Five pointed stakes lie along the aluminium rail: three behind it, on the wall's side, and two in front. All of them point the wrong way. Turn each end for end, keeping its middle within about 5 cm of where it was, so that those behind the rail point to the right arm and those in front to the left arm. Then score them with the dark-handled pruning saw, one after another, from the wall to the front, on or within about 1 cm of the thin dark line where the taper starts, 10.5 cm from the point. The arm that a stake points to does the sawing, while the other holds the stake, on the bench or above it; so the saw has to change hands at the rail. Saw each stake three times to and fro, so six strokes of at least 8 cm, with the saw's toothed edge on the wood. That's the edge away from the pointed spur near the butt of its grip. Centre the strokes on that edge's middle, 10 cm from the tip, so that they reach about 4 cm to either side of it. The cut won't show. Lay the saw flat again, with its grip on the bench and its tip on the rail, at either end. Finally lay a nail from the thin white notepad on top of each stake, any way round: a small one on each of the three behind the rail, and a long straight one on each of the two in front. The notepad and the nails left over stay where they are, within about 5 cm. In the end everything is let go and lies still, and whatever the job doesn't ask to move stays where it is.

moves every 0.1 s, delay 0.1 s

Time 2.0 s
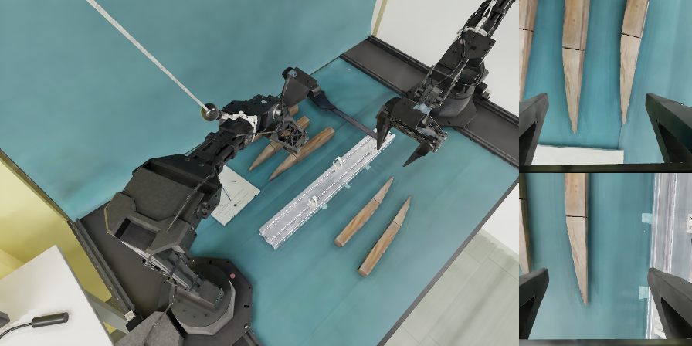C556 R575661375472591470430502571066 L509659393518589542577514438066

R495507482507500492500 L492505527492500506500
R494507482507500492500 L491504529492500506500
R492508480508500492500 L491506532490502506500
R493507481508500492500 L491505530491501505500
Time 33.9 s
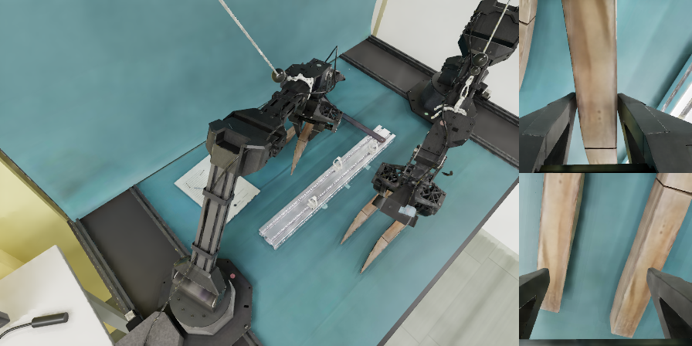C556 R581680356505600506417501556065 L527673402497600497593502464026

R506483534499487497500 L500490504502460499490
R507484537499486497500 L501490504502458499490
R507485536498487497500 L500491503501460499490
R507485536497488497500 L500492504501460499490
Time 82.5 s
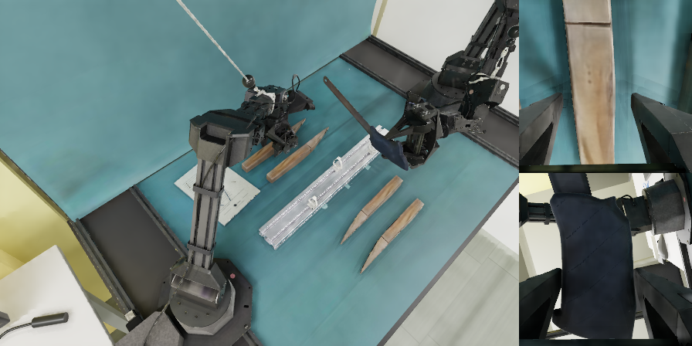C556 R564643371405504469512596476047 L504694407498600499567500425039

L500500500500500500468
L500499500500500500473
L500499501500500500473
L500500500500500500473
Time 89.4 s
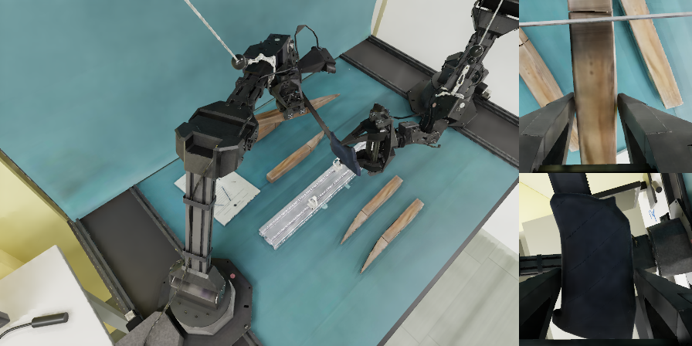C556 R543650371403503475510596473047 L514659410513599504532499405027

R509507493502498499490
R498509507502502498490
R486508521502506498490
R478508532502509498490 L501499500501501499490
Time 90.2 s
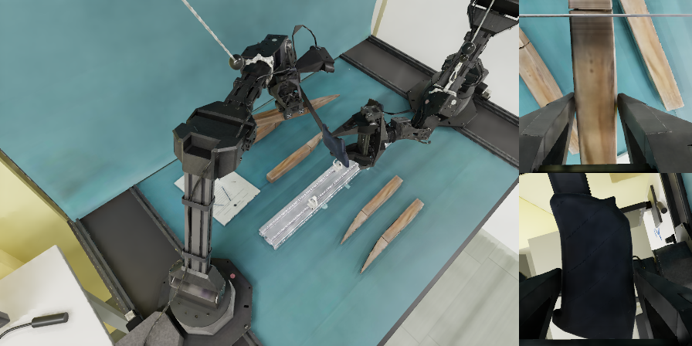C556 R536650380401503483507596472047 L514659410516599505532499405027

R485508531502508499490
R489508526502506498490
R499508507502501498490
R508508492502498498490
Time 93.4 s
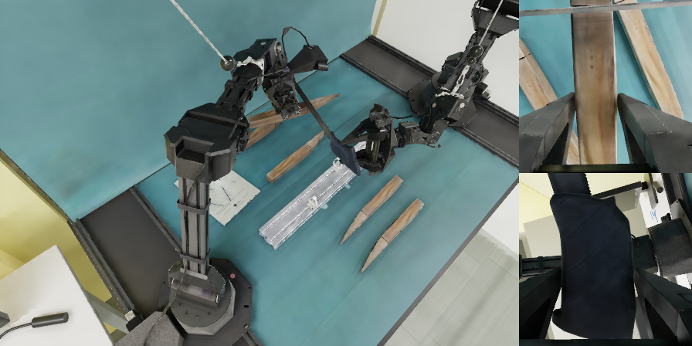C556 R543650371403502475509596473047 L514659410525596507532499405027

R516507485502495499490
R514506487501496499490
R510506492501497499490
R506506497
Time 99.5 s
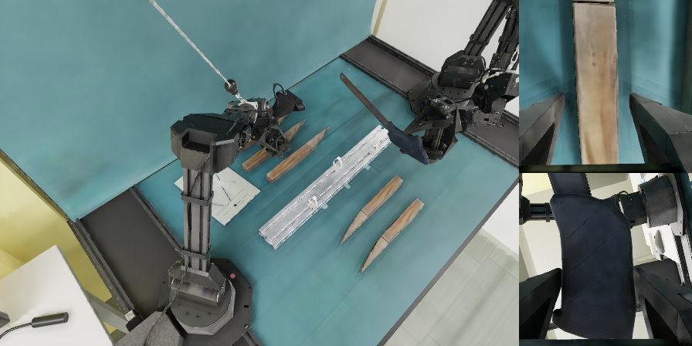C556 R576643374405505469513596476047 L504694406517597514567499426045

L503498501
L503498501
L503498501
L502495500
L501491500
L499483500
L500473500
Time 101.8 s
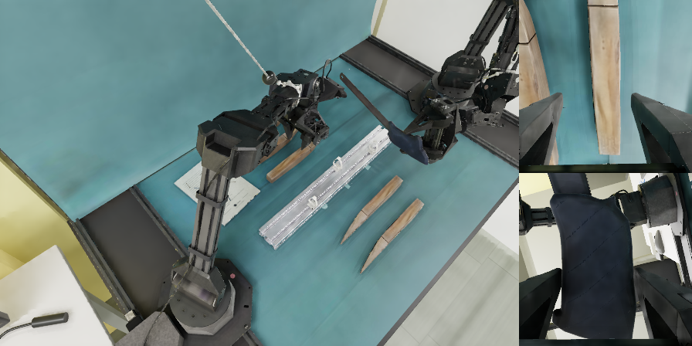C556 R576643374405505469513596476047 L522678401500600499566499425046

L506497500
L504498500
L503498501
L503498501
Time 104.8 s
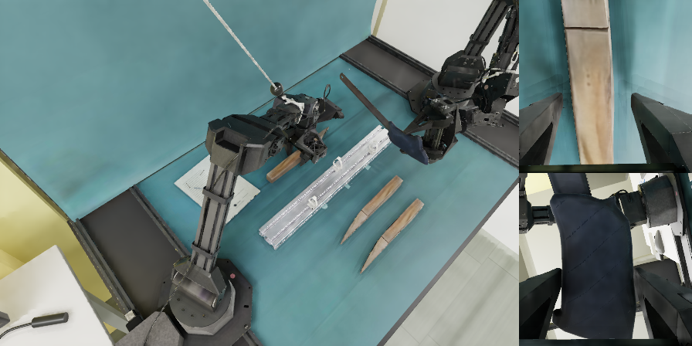C556 R576643374405505469513596476047 L523694398498600499567501425046

L498502499
hold
hold
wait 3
L499500500500500500460
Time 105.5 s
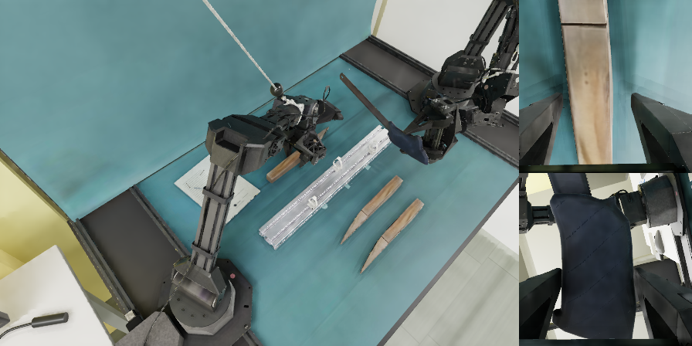C556 R576643374405505469513596476047 L522694398498600499567500425046

L499500500500500500460
L500500500500500500467
L500500500500500500473
L500500500500500500473
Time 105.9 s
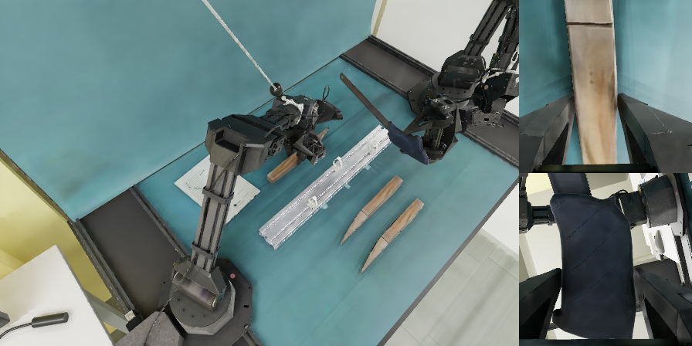C556 R576643374405505469513596476047 L522694398498600499567500426027

L500500500500500500473
L500492500
L500485500
L499471501
L500457504502502499490
L502454507503502498490
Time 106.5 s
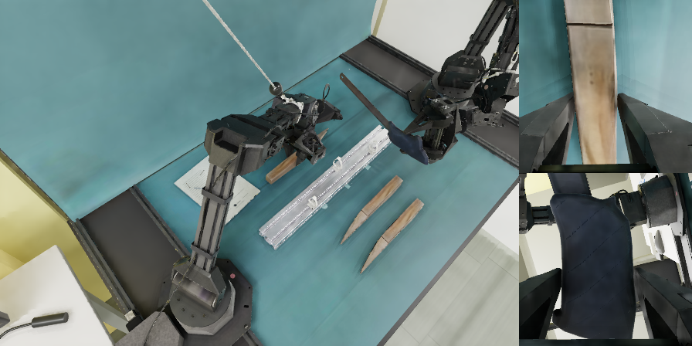C556 R576643374405505469513596476047 L521691396496600496567499426027

L499454511503507498490
L495454515503511498490
L495462514503509498490
R497500499 L493461517503512497490
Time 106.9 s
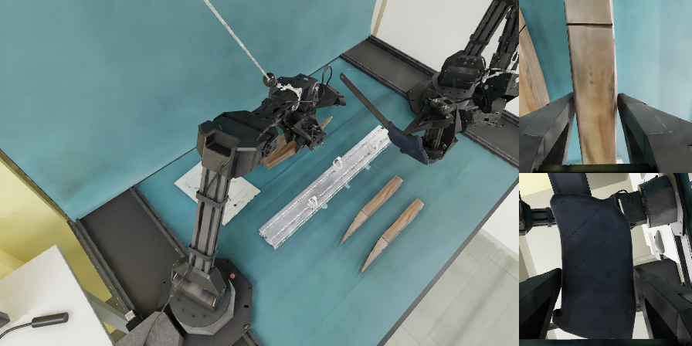C556 R576643374405505469513596476047 L520679399497600496561499421027

R494500498 L491460519503517497490
R494499498 L494466516503513497490
R482496494 L492466517503512497490
R469493489499501501490 L492463518503515497490
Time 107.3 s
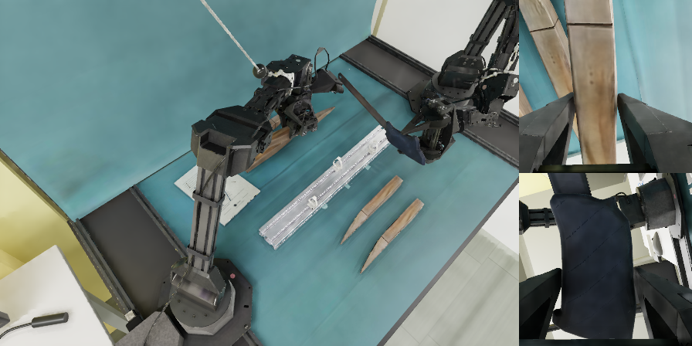C556 R574644374405505469513596476047 L516670404498600497547498412027

R471493490 L494468515503512498490
R469493490 L495477511503507499490
R467492486 L499484507502506499490
R463491486 L500485507502506499490
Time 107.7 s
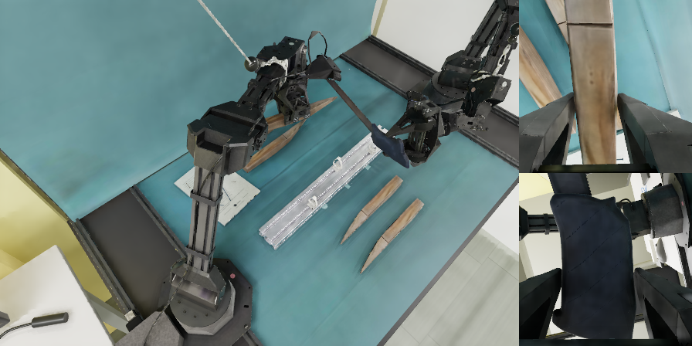C556 R564643371405505470512596477047 L513662408500600498536499407027

R464494488 L500489506501504499490
R470496488 L501494504
R475497490 L501495503
R479497491 L502495502
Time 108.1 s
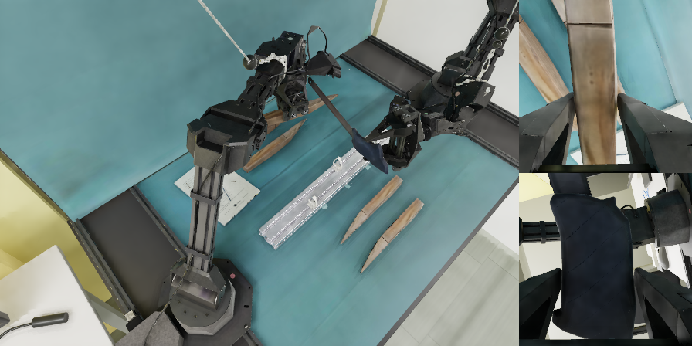C556 R552643368405505470512596477047 L513660409500600498533499406027

R487496494 L502496502
R492498495 L502496502
R495500495 L501497501
R495501496 L501498501
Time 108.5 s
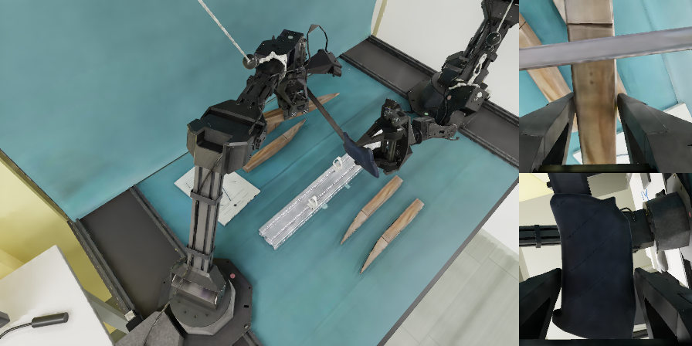C556 R548645367405506470513596477047 L513660410501600499532499405027

R494500498
R494499497
R496499497
R497500498
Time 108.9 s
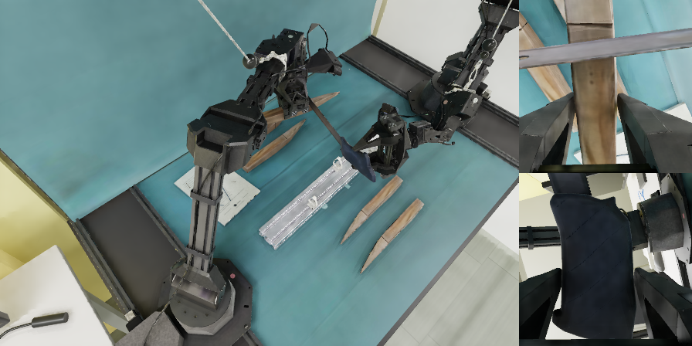C556 R547648366405506470513596477047 L513659410501600499532499405027

R497497498
R498495499
R498493499
R498492499
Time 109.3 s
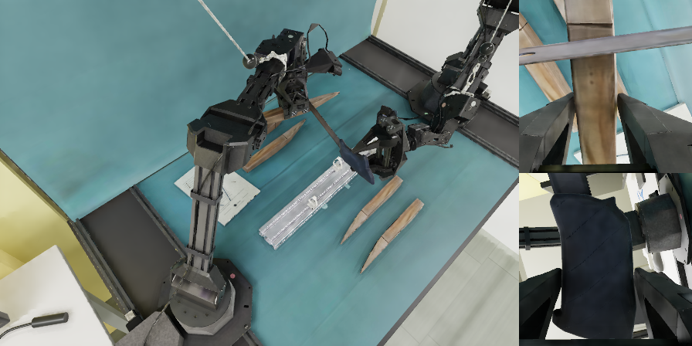C556 R547649366405505470513596477047 L513659410501600499532499405027

R498493499
R498493499
R498493499
R499494499
R499497500
R500497500
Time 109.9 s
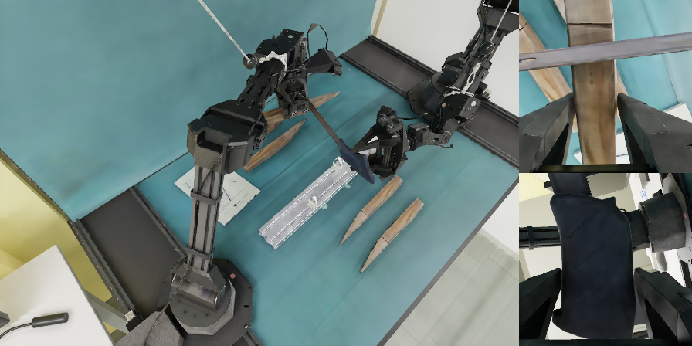C556 R547648366405504470512596476047 L513659410501600499532499405027

R500497500
R500497500
R500498500
R500498500
R500498500
R500498500
R500498500
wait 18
R502504502 L500501500501500498490
R505506504 L500500499501500497490
R505510504 L499500499501500496490
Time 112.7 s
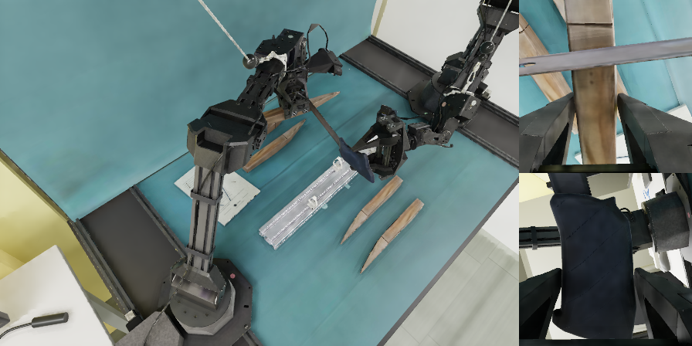C556 R547647366405504470511596475047 L514660410502600500532499405027

R504515503 L497497499502500494490
R503516502 L496496499502499495490
R503518502 L496495499502498496490
R497516507502502498490 L496496499501499497490
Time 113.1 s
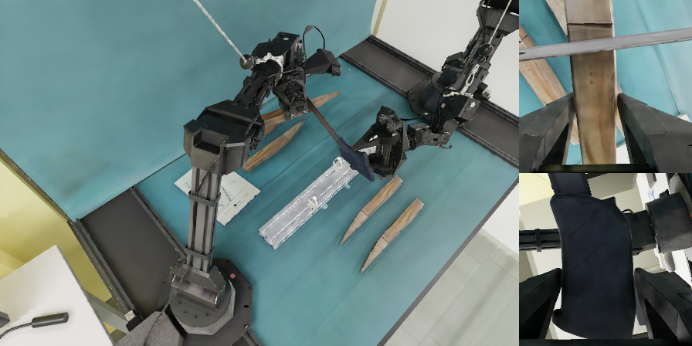C556 R547648367404502470510596473047 L514660410507600501531499405027

R491515514502504498490 L497496499
R483513525502507498490 L497496499
R477512533502509498490 L496497499
R476511536502510498490 L497497500501499498490
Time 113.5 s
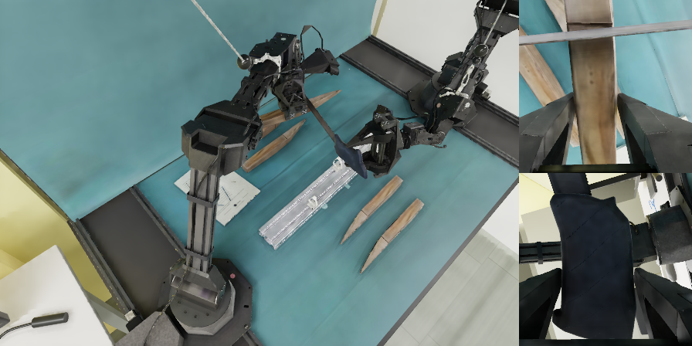C556 R543649371403502475509596473047 L514660410509600502531499405027

R477511537502510498490 L499498500
R478511538502510498490 L499498500
R479512537502509498490 L500499500501500499490
R483511532502508498490
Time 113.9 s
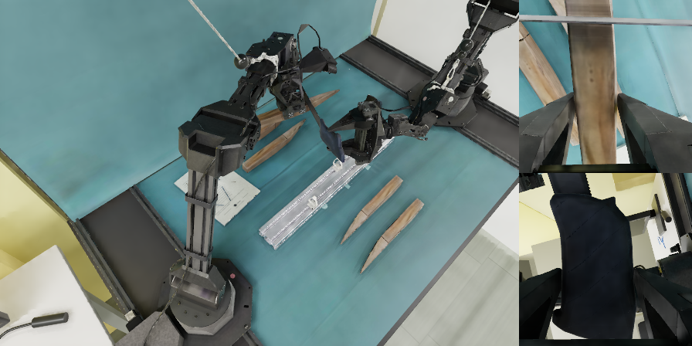C556 R534649383401502486506596472047 L513659410510599502532499405027

R488511527502507498490
R499511508502502498490 L500501500500500499490
R507511492502498498490
R517511477502493498490 L500500500500500498490
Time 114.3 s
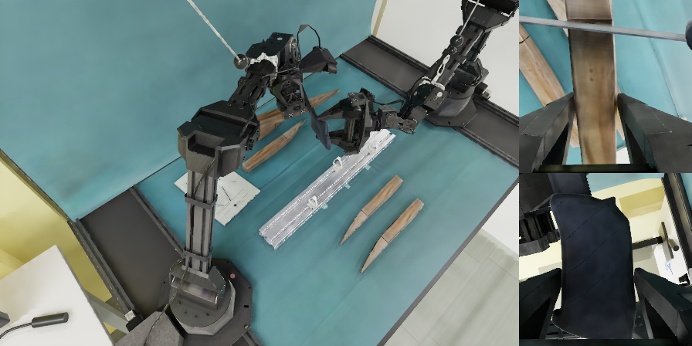C556 R530649390400502493504596471047 L514659410511599503532499405027

R524511466502490498490
R526512463502490498490
R528511464502490498490 L500500500501500498490
R529511465502490498490
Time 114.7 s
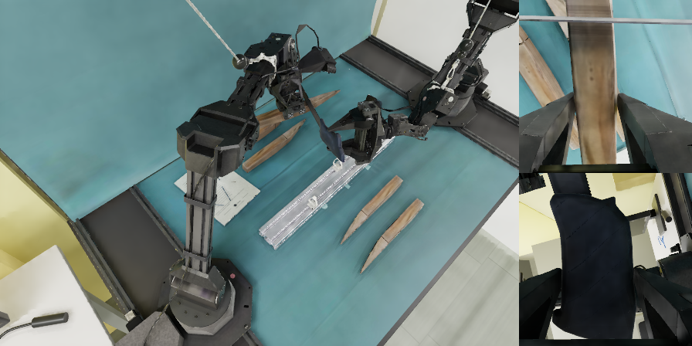C556 R537649380401502483507596472047 L514659410512599503532499405027

R528512467502490498490
R525511473502491498490
R522511478502493498490 L500499500501500498490
R509512493502498498490
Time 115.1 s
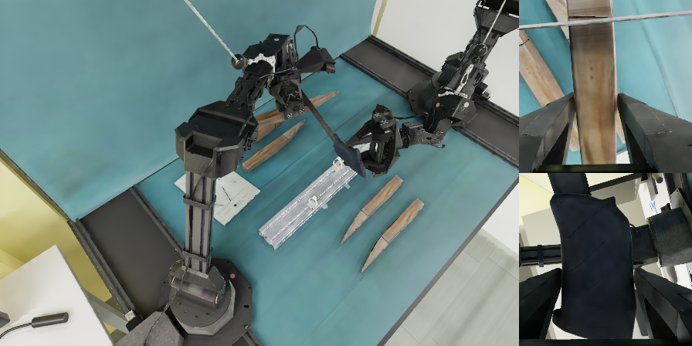C556 R545649369404502473510596473047 L514659410514599504532499405027

R498511507502502498490
R486511521502506498490
R478512532502509498490
R475511537502510498490 L501500500500500498490
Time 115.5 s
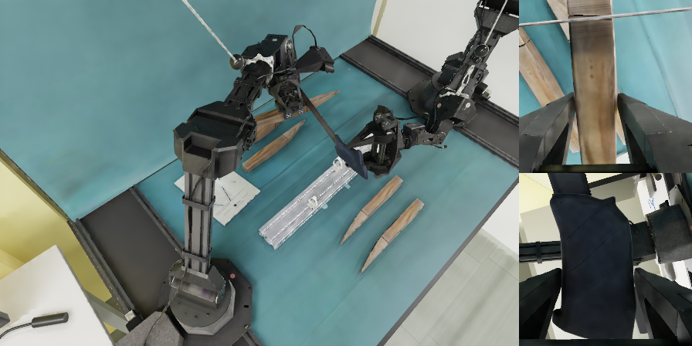C556 R544649371403502474509596473047 L513659410515599504532499405027

R476511538502510498490
R478512538502510498490
R480512537502509498490 L501500499501500499490
R484510532502508498490 L500501500
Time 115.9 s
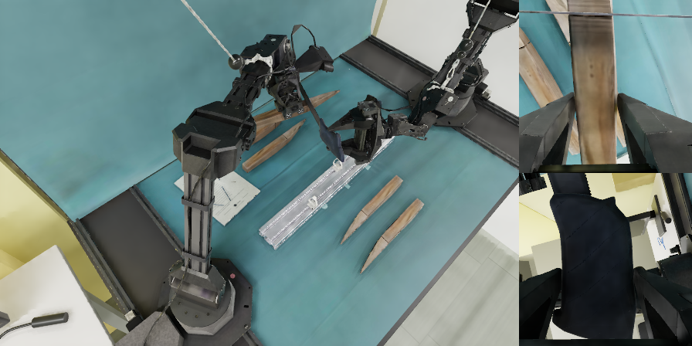C556 R534649383401502486506596472047 L514659410516599505532499405027

R488510526502506498490
R498511508502502498490
R507511492502498498490 L500500500500500499490
R517510476502493498490
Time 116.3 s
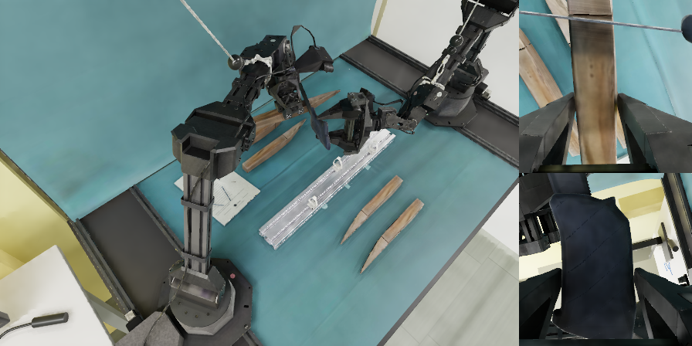C556 R530649391400502493504596471047 L514659410517598505532499405027

R524510466502490498490 L500500500500500498490
R526511462502490498490
R528511464502490498490 L500499500501500498490
R529510465502490498490
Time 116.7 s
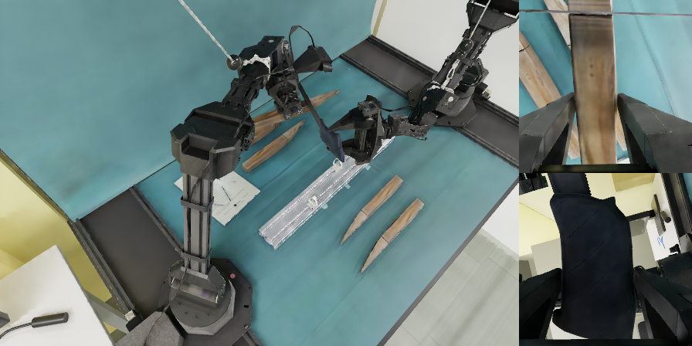C556 R537649380401502483507596472047 L514659410519598505532499405027

R528511467502490498490
R525511472502491498490 L500500500501500498490
R522511477502493498490
R509511493502498499490
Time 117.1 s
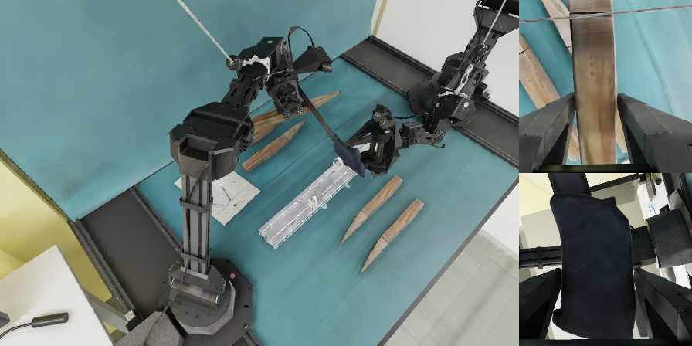C556 R545649369404503473510596473047 L514659410520598506532499405027

R498511506502501498490
R486510521502506499490
R477511532502509498490 L500501500500500499490
R475511536502510498490
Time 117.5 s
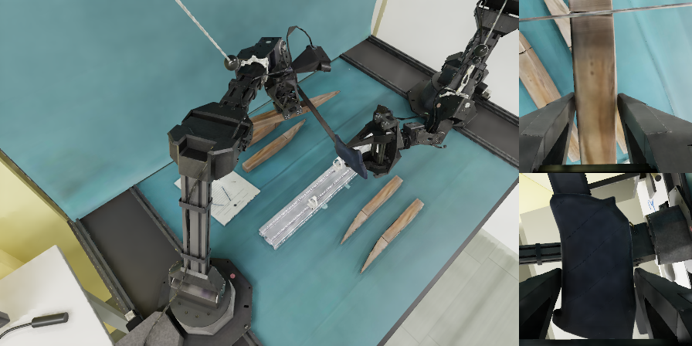C556 R543649371403502475509596473047 L514659410521598506532499405027

R477511537502510498490 L500500500500500498490
R478510537502509498490
R480510536501509498490
R484510531501508498490
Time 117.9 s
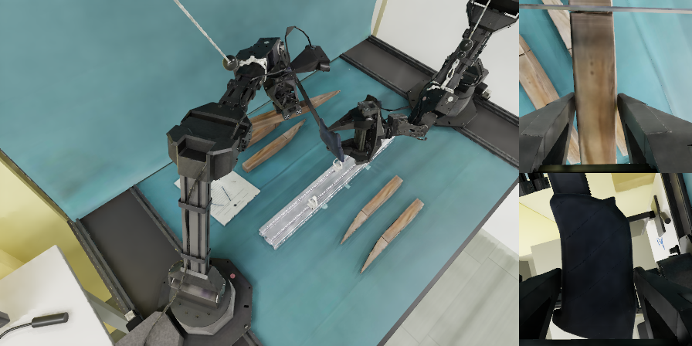C556 R534649383401502486506596472047 L514659410522597506532499405027

R488510526502506498490 L501500500501500499490
R499510507502502498490
R507510492502498498490 L501499500501500498490
R517510476502493498490
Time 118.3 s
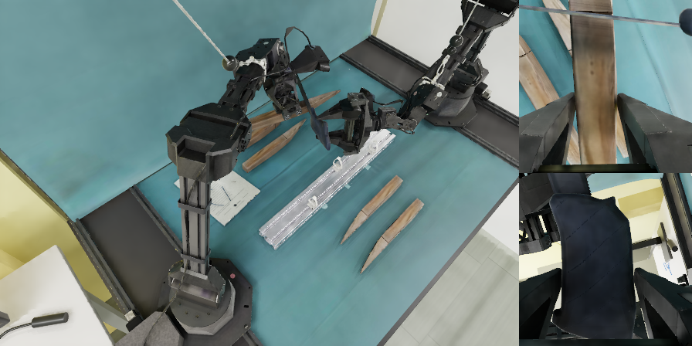C556 R530649391400503493505596471047 L514659410523597507532499405027

R524510466502490498490
R527510462502490498490 L499500501500500499490
R529510463502490498490
R529510465502490499490 L499501500500500498490
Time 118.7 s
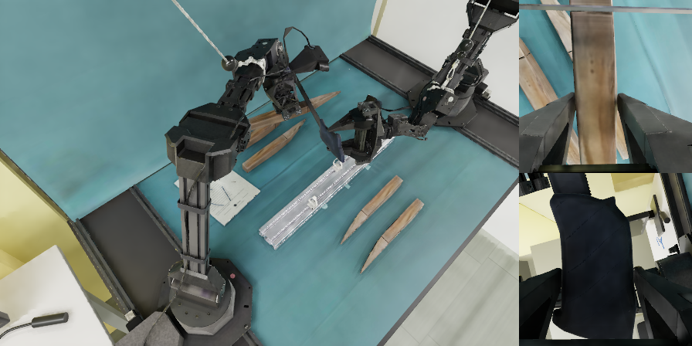C556 R537649380401503483507596472047 L514659410524597507532499405027

R528510467502490499490
R519510479502493499490
R516511484502495498490
R515511486502495498490 L502500499501501499490
